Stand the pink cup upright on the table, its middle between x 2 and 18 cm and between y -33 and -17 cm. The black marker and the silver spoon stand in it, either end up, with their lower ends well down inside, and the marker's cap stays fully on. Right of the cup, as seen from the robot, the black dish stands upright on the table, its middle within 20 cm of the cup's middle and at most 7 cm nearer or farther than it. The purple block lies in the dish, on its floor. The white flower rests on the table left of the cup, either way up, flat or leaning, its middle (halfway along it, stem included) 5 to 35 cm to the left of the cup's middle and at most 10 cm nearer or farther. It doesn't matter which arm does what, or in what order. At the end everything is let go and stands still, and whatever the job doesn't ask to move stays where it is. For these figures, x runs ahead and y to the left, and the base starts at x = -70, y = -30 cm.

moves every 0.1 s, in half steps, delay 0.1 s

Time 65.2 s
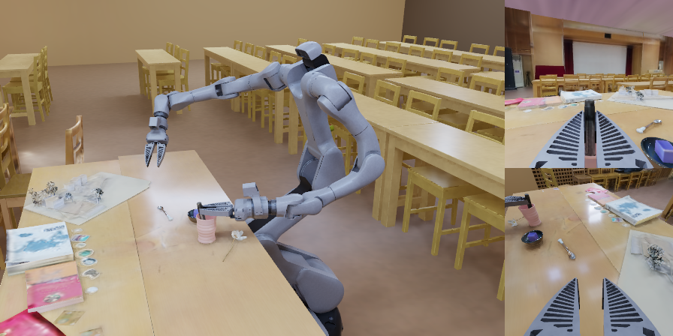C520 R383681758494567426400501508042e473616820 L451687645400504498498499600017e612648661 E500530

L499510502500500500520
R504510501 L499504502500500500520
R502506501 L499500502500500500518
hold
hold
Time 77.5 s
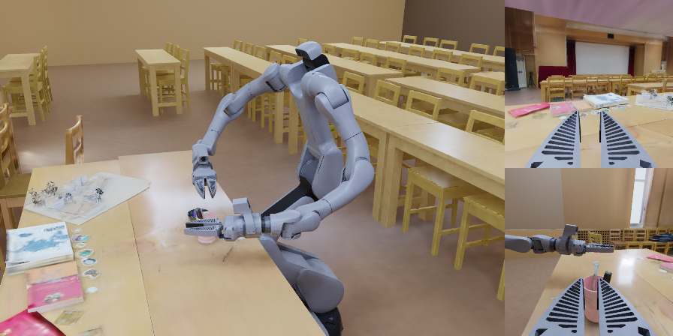C520 R457680664519518403402501481023e482633814 L444680597400504498498500600035e598645639 E500530

R496490499
R496490499
R496494499
R498496499
hold
hold
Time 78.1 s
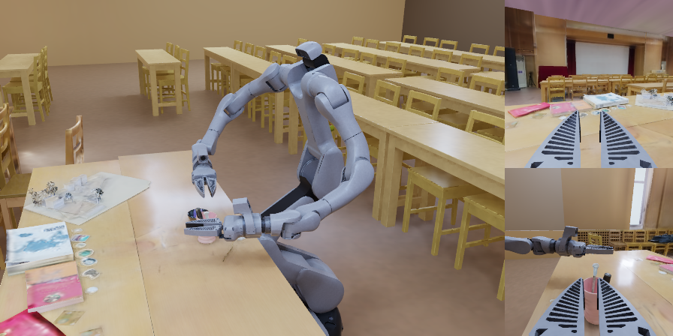C520 R457679664519517403402501481023e482633814 L444680597400504498498500600035e598645639 E500530

hold
hold
hold
hold
hold
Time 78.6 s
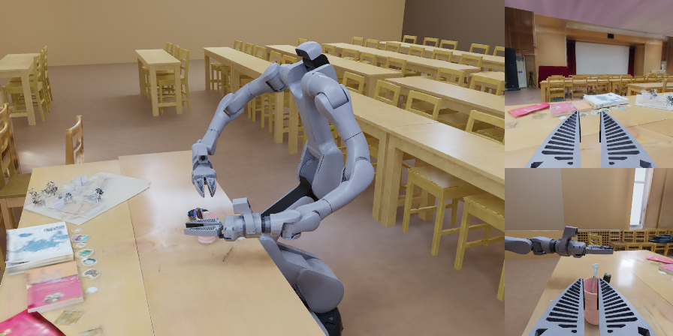C520 R457679664519517403402501481023e482633814 L444680597400504498498500600035e598645639 E500530

hold
hold
hold
hold
hold
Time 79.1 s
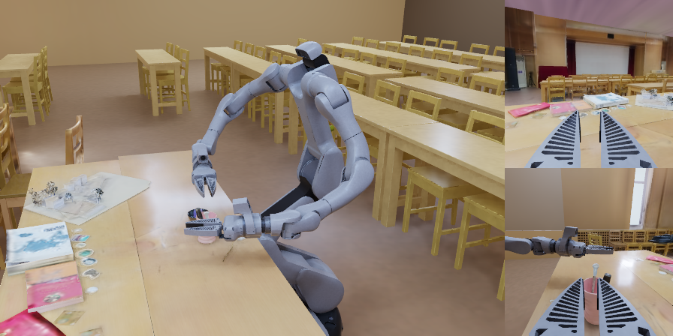C520 R457679664519517403402501481023e482633814 L444680597400504498498500600035e598645639 E500530

done
